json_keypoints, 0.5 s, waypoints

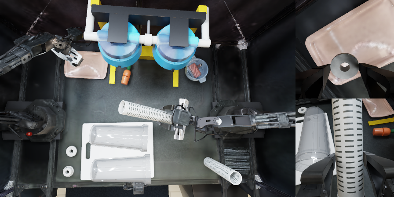R 16 -81 205, 15 82 -55, 98 -18 0, 48. L 294 325 71, 1 -1 -100, -51 -86 0, 50. Camera -7 0 856, 14 -5 -99, -1 -100 5
{"right": {"points": [-2.8, -180.2, 270.5, -17.8, -75.2, 204.9, 48.8, -87.5, 205.0]}, "left": {"points": [291.9, 326.2, 190.8, 275.6, 295.0, 70.9, 311.5, 355.4, 70.8]}}

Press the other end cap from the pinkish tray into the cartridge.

{"right": {"points": [-2.9, -180.1, 270.1, -9.2, -76.7, 204.4, 40.3, -86.0, 204.5]}, "left": {"points": [191.6, 339.0, 246.7, 192.4, 297.0, 130.9, 230.0, 337.6, 129.7]}}
